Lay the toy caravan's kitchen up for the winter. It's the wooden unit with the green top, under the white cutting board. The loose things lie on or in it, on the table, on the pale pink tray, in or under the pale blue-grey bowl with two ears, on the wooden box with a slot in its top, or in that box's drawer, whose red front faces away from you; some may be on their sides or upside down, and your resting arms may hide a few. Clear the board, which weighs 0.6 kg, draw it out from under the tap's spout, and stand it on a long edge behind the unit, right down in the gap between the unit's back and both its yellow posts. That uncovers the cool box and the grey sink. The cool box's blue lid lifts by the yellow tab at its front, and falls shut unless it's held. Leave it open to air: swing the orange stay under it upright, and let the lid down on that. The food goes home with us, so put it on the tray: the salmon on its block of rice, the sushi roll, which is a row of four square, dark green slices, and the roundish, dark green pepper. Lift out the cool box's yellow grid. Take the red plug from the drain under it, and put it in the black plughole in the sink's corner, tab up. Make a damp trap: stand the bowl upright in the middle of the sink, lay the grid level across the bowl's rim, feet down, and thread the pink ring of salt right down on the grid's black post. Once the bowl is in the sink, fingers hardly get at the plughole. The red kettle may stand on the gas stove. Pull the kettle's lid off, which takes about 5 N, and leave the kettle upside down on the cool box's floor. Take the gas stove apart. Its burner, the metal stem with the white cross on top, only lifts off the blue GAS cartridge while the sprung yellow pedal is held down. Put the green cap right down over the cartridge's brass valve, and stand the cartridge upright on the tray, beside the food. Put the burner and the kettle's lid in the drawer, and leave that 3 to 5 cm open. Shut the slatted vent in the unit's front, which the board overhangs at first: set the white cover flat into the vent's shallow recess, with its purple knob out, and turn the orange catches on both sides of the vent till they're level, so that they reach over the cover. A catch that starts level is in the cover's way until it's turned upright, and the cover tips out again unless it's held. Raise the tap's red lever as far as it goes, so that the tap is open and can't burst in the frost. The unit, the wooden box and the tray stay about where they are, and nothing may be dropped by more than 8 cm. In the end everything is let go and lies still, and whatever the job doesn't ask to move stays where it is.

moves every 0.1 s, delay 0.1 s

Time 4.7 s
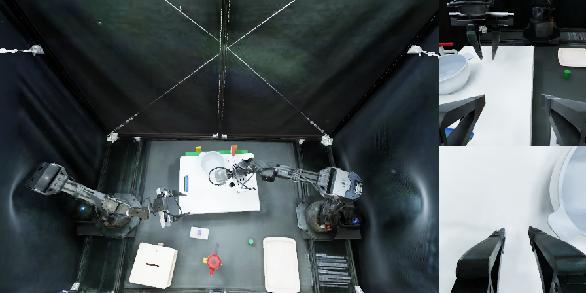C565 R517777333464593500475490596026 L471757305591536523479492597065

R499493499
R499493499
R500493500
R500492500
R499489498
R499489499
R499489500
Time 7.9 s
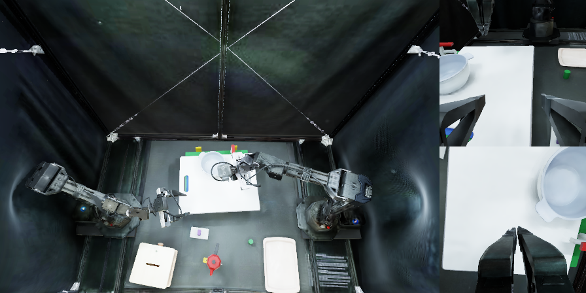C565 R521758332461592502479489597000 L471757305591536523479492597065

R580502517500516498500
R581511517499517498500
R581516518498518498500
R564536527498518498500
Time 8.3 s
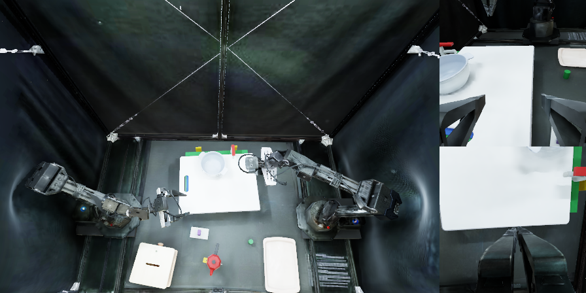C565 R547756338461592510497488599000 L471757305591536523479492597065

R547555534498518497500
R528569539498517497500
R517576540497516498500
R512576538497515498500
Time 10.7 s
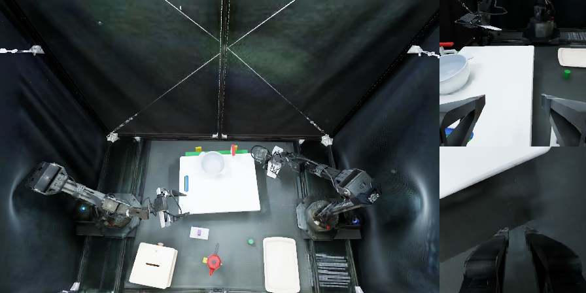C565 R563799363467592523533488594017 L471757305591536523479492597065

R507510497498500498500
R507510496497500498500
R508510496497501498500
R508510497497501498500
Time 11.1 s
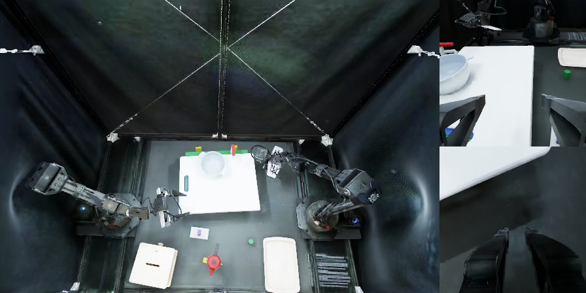C565 R563799363467591523533488594017 L471757305591536523479492597065

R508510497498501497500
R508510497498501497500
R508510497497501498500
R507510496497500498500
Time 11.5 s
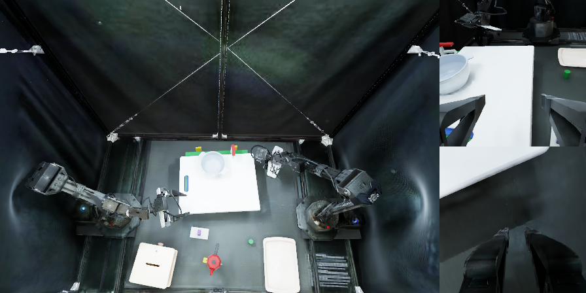C565 R563799363467591524533488593017 L471757305591536523479492597065

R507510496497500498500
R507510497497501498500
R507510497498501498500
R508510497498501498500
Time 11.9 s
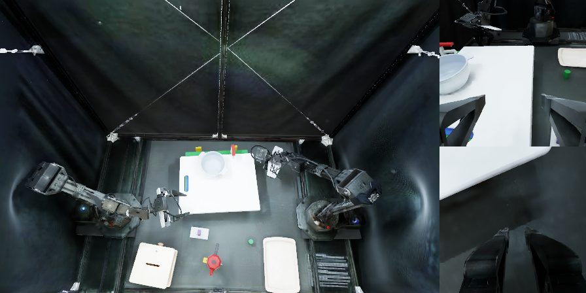C565 R563799363467591523533488594017 L471757305591536523479492597065

R511501495498500497500
R514492492497500497500
R507478489498492498500
R499468488498485498500
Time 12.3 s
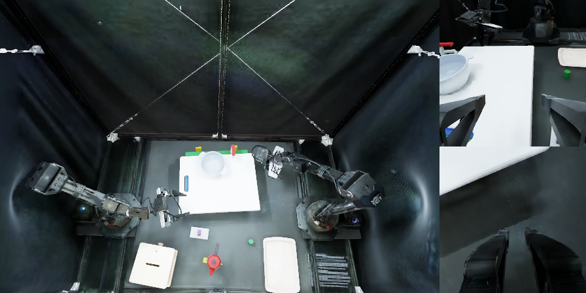C565 R564794361467592521530489595017 L471757305591536523479492597065

R483466488499474499506
R472468487499466499506
R455469483498466499506
R442469479497470499500
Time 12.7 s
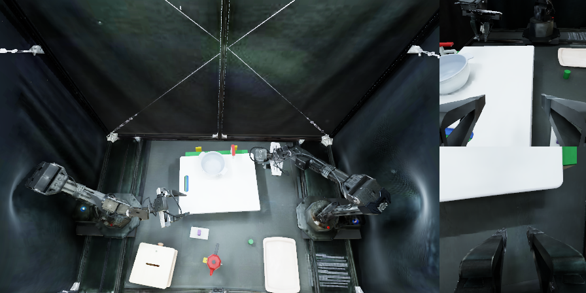C565 R558782358463592511499488599023 L471757305591536523479492597065

R433474476497481499500
R429477476498491499500
R428480477499497498500
R428481478
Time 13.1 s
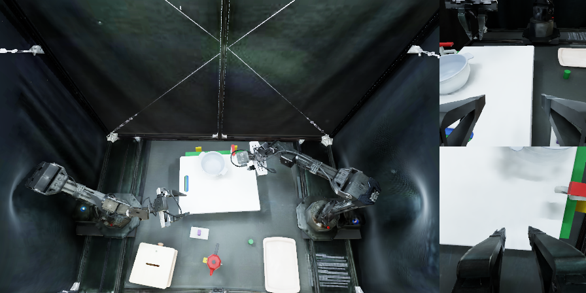C565 R534771350461592502479489597025 L471757305591536523479492597065

R435484480
R442486483
R457491488
R470495493
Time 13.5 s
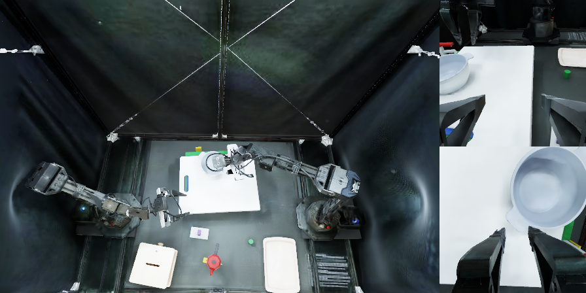C565 R511763342461592502478489597025 L471757305591536523479492597065

R485500498
R494503500
R499505501
R500504501
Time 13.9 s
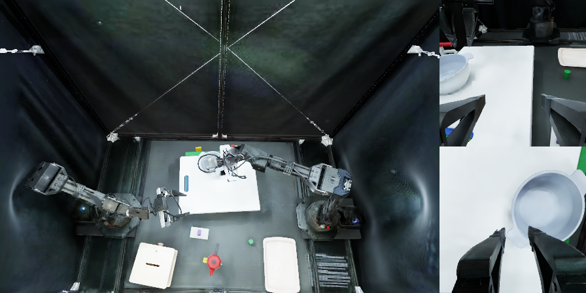C565 R506761341462592502478489597025 L471757305591536523479492597065

R500505501
R500505501
R500505501
R500505501
R500505501
R500505501
R500504501
R500503501
hold
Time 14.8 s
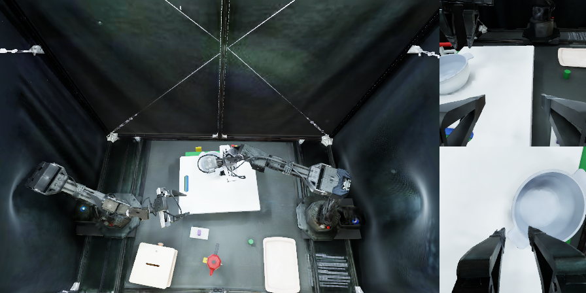C565 R506762341462593502478489597025 L471757305591536523479492597065

hold
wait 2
R496509501
R492518501500499500500
R489527500
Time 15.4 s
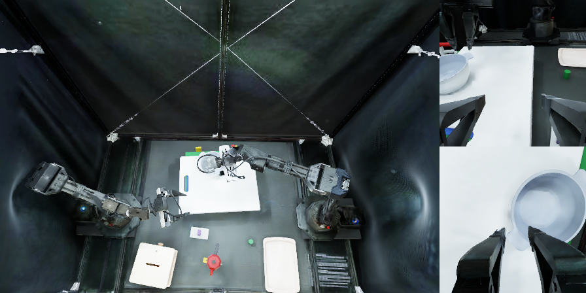C565 R504765342462593502478489597025 L471757305591536523479492597065

R488532498
R490529496
R494524495
R498515496
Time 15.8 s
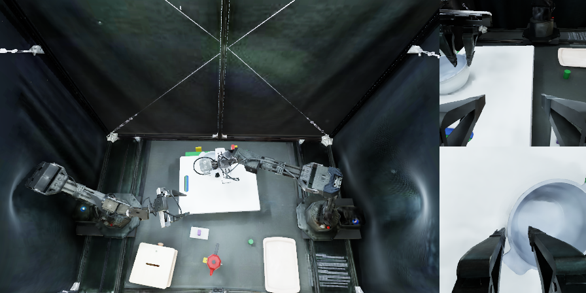C565 R501772342462592502479489597025 L471757305591536523479492597065

R500509496
R501505495
R502504495
R502503496
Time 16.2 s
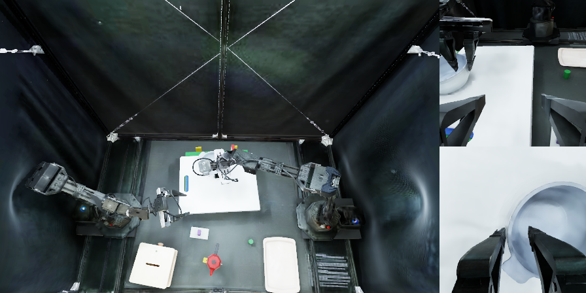C565 R500774342462592502478489597025 L471757305591536523479492597065

R502504496
R502504496
R502504496
R502504496
R502504496
R502504496
R502504496
R502504496
R503505495
R503505494
R502502495
R501500497
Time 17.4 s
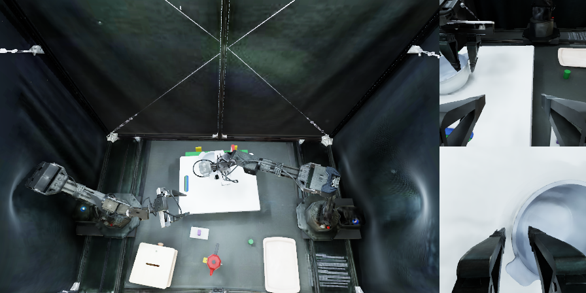C565 R501776341463593501478490597025 L471757305591536523479492597065

R501499498500500501474
R501499499500500501474
R501497499500500501488
R501497499
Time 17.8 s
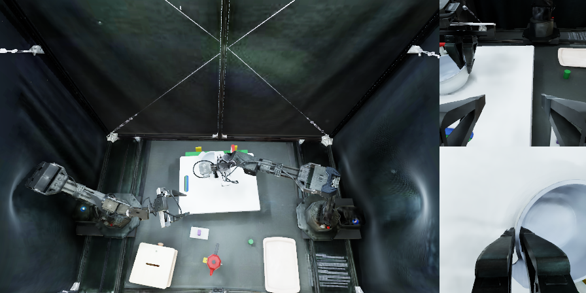C565 R501777341463593501478490597003 L471757305591536523479492597065

R501497500
R501497500
R501497500
R501496500
R501497500
R502497500
R502497500
R501496500
R501496500
R501497500
R501496500
R501496500
R501496500
R501496500
R501496500
R501496500
R501496500
R501485500
R500475500
R515464490501506501497
R531456480501511502497
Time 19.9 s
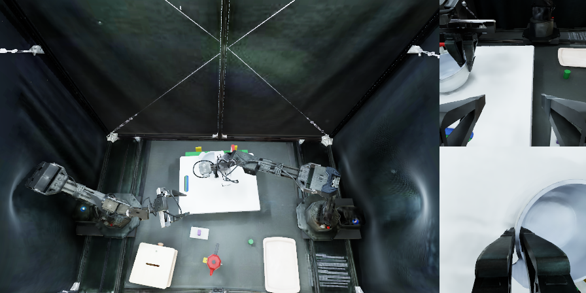C565 R502773340464593501480491597003 L471757305591536523479492597065

R553461473501516502497
R568472473501520501497
R577484492501522500497
R580491509502522500497
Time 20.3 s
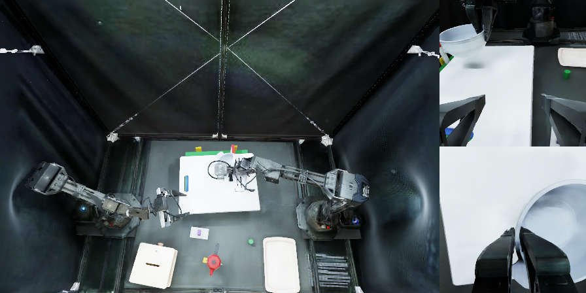C565 R520762332463593509499491600003 L471757305591536523479492597065

R582499524501522499497
R582503532501523500497
R571522538501519499497
R559540541500515499497
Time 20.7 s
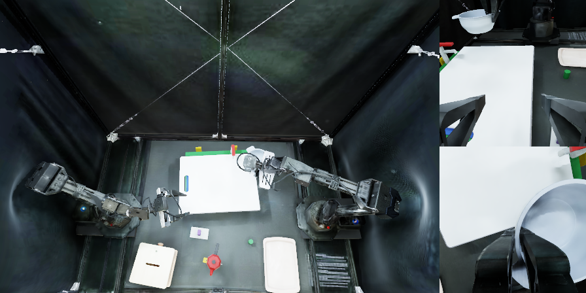C565 R547761339466592519524489596003 L471757305591536523479492597065

R540559542500509499497
R527569542500505499497
R518573540
R516572539
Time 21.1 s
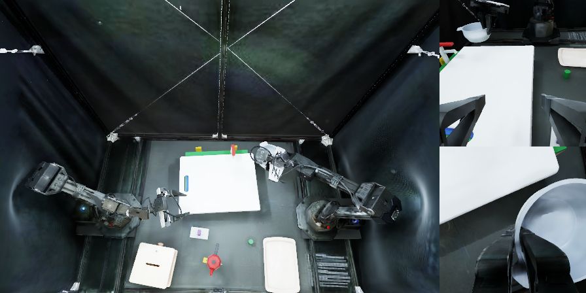C565 R560780353468592522532488594003 L471757305591536523479492597065

R513561528498503500497
R510551517498503500497
R507537507
R505528502
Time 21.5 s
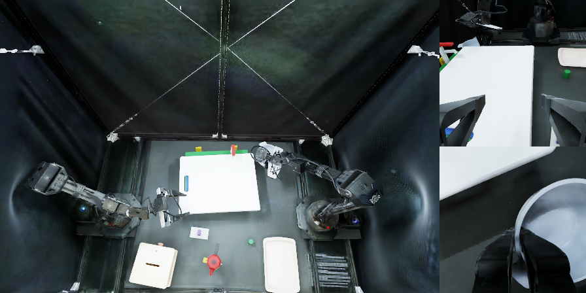C565 R563800362468592522532489594003 L471757305591536523479492597065

R505517501
R505510499
R505506500
R505505500
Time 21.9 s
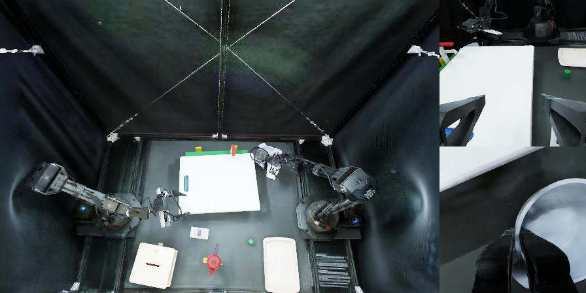C565 R563803362467592522533489594003 L471757305591536523479492597065

R505506499499501498515
R505506499499501498515
R505505499499501499511
R504505499
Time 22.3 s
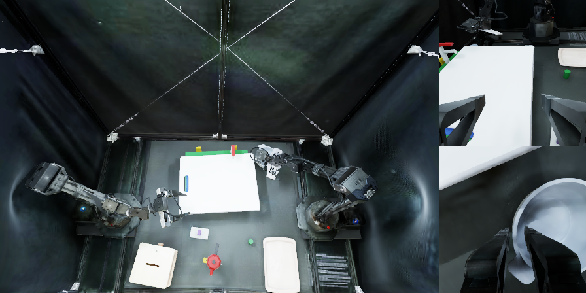C565 R563803363468592523533488594016 L471757305591536523479492597065

R505506498
R504505499
R504505499
R505505499
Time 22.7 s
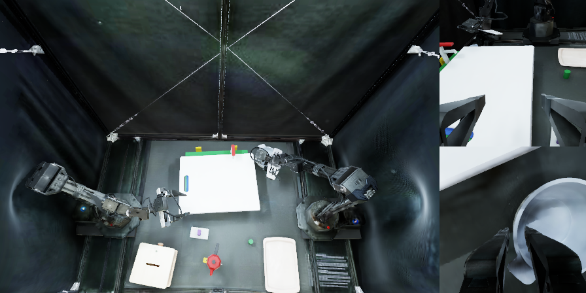C565 R563803362467592523533489594017 L471757305591536523479492597065

R505505499
R505505499
R505505499
R505505499
R504505499
R502503500
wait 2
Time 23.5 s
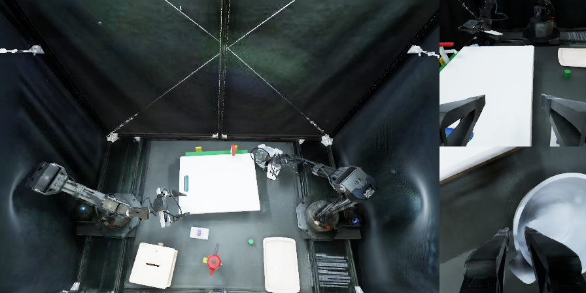C565 R564804362468592522534489594017 L471757305591536523479492597065

hold
R504492498 L497502504502497504500
R507483496 L495505507503494507500
R508466490 L492507512503490515500
R508456484 L490508514503488521500
R495454470496502504500 L488510516498487528494
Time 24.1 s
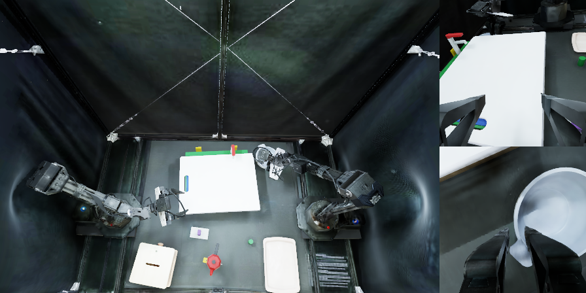C565 R566798360469593522534490593017 L469760309583546532473482595065

R482457459492503507500 L486512516493485532494
R479472465484506515505 L487511517485486532494
R482484477479509522505 L487510515480487531500
R489493489474513526506 L489508514474489526500
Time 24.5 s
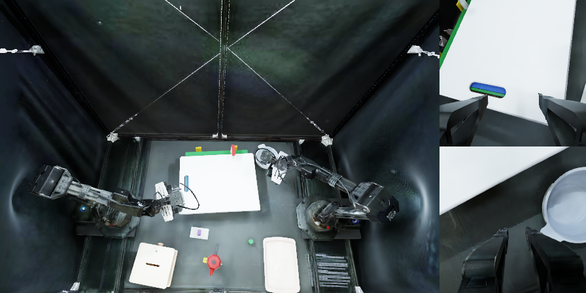C565 R562785347457590509540511591021 L465765317547580537469476592058

R492497492472515526500 L489508512470491523500
R491499491471515526505 L492506511464492516495
R491499490472515526500 L493505510462493510495
R491499490472514526505 L496503510460493500495
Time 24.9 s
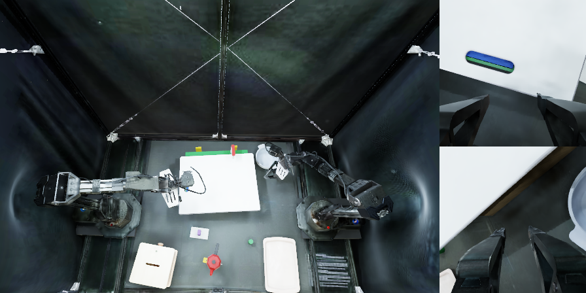C565 R560785345435575493545547576026 L461770323522597510466498594055

R491498491472514527500 L497502509460493494500
R492498492471514527505 L499500509462492487500
R493498492472514527500 L500499509464490483500
R493497493472513527505 L500499508467488479500
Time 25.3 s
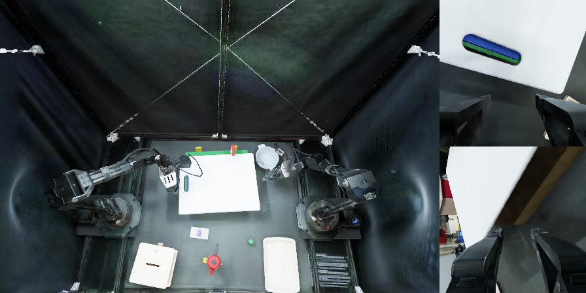C565 R558785342413547484536581546032 L458773330527590467462542583051

R493497492473513527500 L498501507468486477500
R495497493475512524500 L499500507471482475495
R496496494478511521500 L499499508473479474495
R498497495484508516500 L500499508476476475495
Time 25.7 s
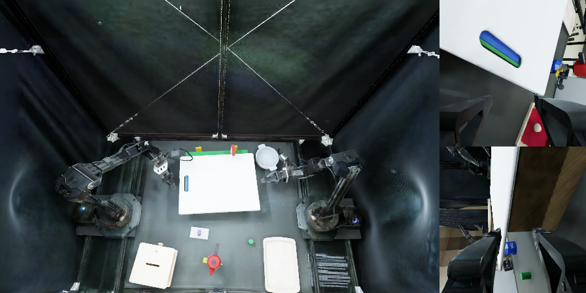C565 R556785340402516488514598512036 L455776334555563445467577555048

R498497496489506512500 L500500508478474475500
R499496496494503507500 L500501507479473476500
R499496495498501504500 L501502508479472477500
R499497494 L501504506480470480500
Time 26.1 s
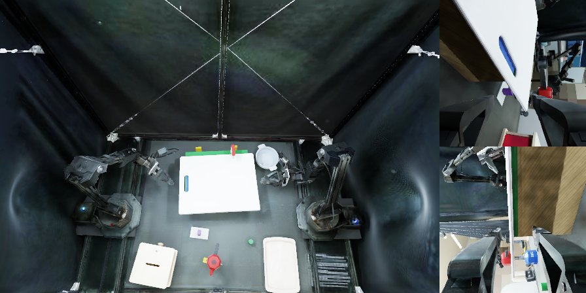C565 R556785341400503495503600499036 L452780337584528454482595524045

R499497494 L501505506481468482500
R499497494 L500507505486468487500
R499497494 L499508505490469492500
R499497494 L499506503495476496500
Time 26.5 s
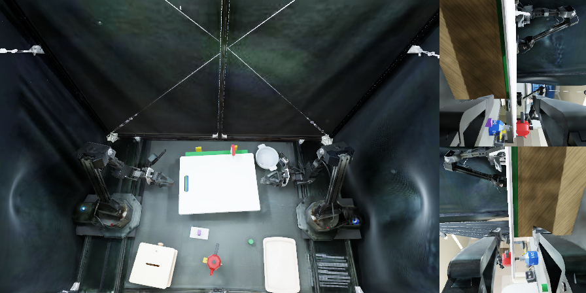C565 R556785341400502496502600499036 L451785338599502488498600501045

R499496494 L499505502498483499500
R499497494 L499502499499491500500
R499497494 L499499496499496500500
R499496494 L499497496
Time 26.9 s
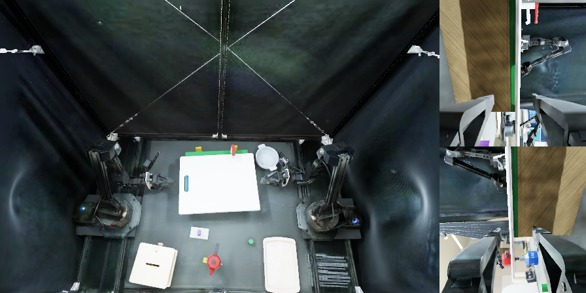C565 R556785341400502496502600499036 L450787339600501503499600499045

R499497494 L500497496
R499497494 L500497496
R499497494 L500497495
R499497494 L500497495
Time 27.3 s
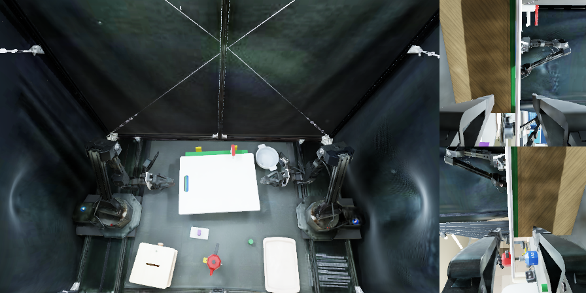C565 R556785341400502496502600499036 L450787339600501504499600499045

R499497494 L500497495
R499497496 L499497495
R499498497 L499497495
L499497495
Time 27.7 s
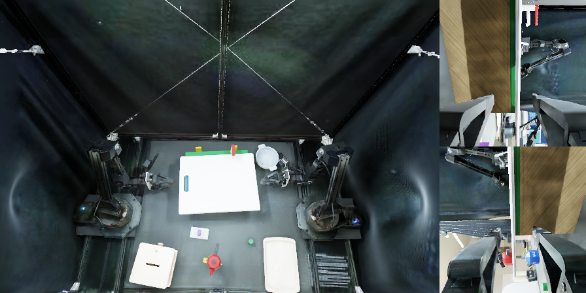C565 R556784339400501495501600499036 L450787339600501504499600499045

L500497495
L500498495
L500498497
L500498497
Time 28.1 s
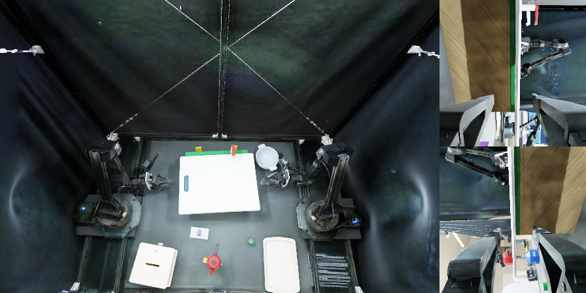C565 R556784339400501495501600499036 L450786339600501504499600498045

L500498497
L500498497
L500498497
L500498497
L500498498
L500498498
L500498498
L500498498
L500498498
L500498499
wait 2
R493501500 L507498499
R486500500 L514498500
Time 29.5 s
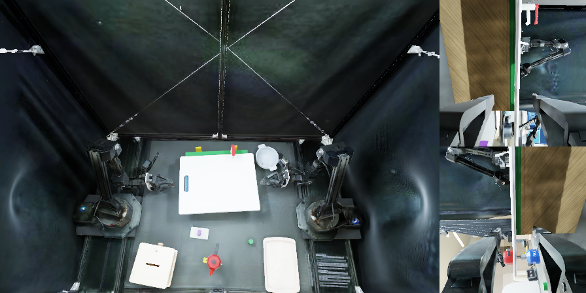C565 R555784339400501495501600499036 L450786338600501504499600498045

R488500499 L512499499
R488500501 L511499501
R488500503 L511499505
R488500503 L513498504
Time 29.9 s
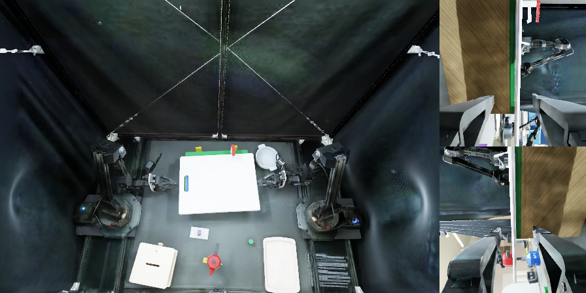C565 R551784338400501494501600499036 L454786337600501504499600498045

R489499504 L512498503
R490499505 L510497504
R490499504 L509497505
R490500504 L510498505
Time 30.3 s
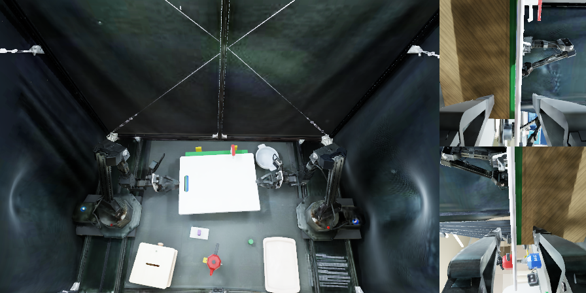C565 R548784338400502494502600499036 L458786337600502504499600497045

R491500504 L510498504
R494499504 L507498503
R497500505 L504498504
R498500505500500500463 L502498505501500499460
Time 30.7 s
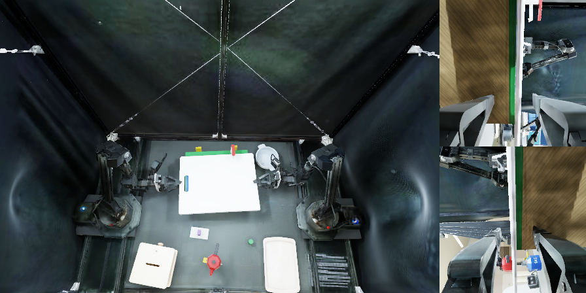C565 R546785337400502494502600499036 L460786337600501503499600498045

R498499504500500500463 L502498504501500499460
R499499504500500500478 L502498504501499499470
R499503503499500499494 L501500504501499500489
R499503503499500499494 L501503504500499501495
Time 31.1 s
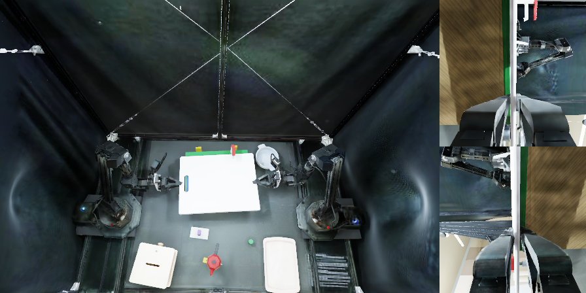C565 R545784338400501494501600499006 L460785337600499503501600498006

R499503504499500499494 L501503504500499501495
R499502504 L501503504500499502495
R499502504 L501503504
R499503504 L501503503
R499503504 L501503504
R499502504 L501503504
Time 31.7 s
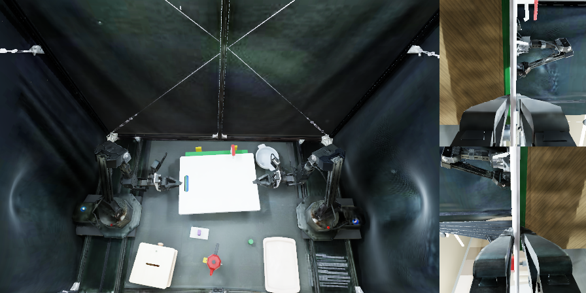C565 R545784338400501494501600499006 L460785337600500503500600498006

R499502504 L501503505
R499503504 L501503504
R499502504 L501503504
R499503504 L501503504
R499502504 L501503504
R499502504 L501503504
R499502504 L501503504
R499502504 L501503504
R499502504 L501503504
R499503503 L501503504
R499502503 L501503504
R499502504 L501503504
R500498495 L501499495
R500494485 L501495485
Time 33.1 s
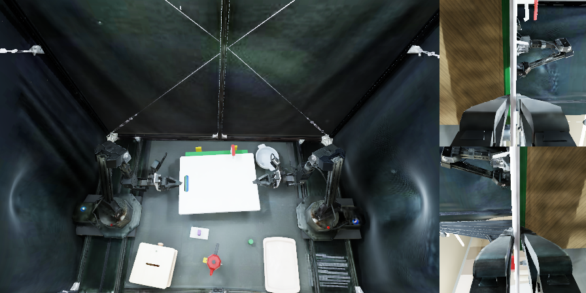C565 R545784338400501494501600499006 L460785337600500503500600498006

R501493472 L501495473
R501494464 L502494464
R501479470506500501494 L502478471506501499495
R501464478511501501494 L501464480511501499495
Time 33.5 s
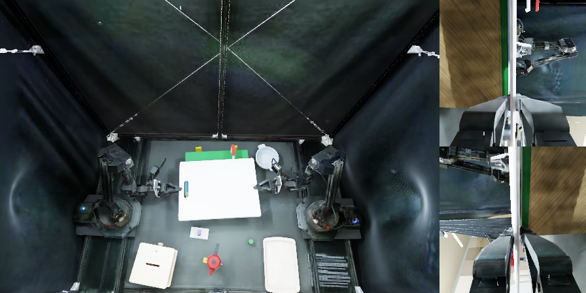C565 R546782329400503494503600499006 L460783329600502505498600499006

R500450489515501502494 L501449492516501499495
R500444497517501502494 L501443499517501499495
R500445507521500502494 L501445509521501500495
R500449515523500501494 L501448517524500500495
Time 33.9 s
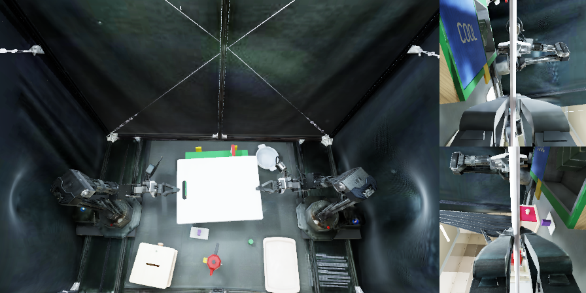C565 R546763325400502494501598520006 L460764325600501502498598519006

R500458526525501501494 L501456529525499500495
R499465533525502502494 L502463534525499501495
R499469536525502502494 L501467538525499501495
R499470538525501502494 L501467539525499500495
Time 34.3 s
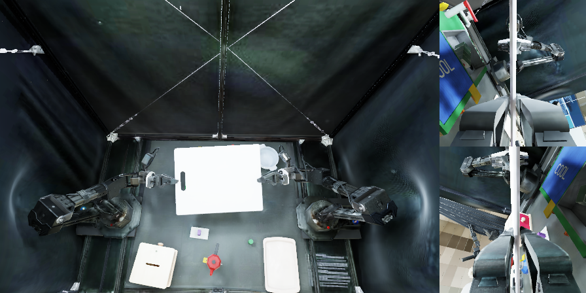C565 R545751333400503494500588547006 L460751333600503502497588547006

R499469538526501503494 L501466539526499499495
R499469538526501503494 L501466539526499499495
R499468538525501503494 L501466539525499499495
R499468538524501503494 L501465539525499499495
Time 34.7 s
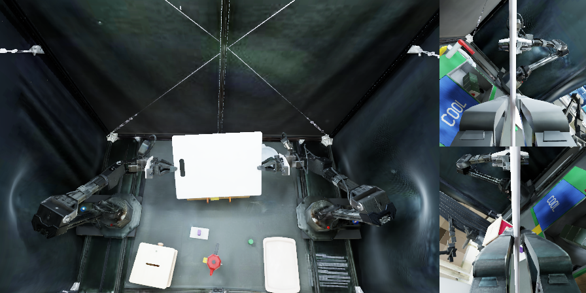C565 R545744342400504495499572569006 L459743342600503503496573569006

R498468539525501503494 L501466540525499499495
R498469540525500503494 L501466541525499499495
R498473543525500503494 L501470544525499499495
R498476545525500503494 L501474546525500499495
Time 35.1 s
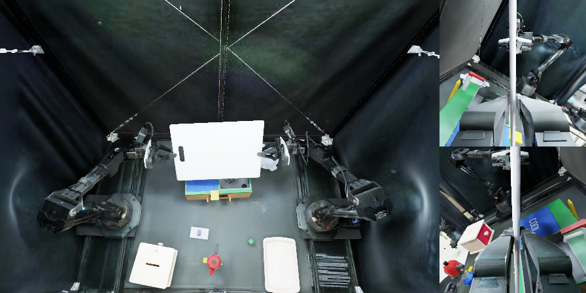C565 R544735356400504496498545589006 L459733356600503504495546589006

R498481549524500503494 L500479549525500499495
R498483550524500504494 L500481552525499499495
R498486550524500504494 L500484552525499499495
R498488549523500504494 L500485552524499499495
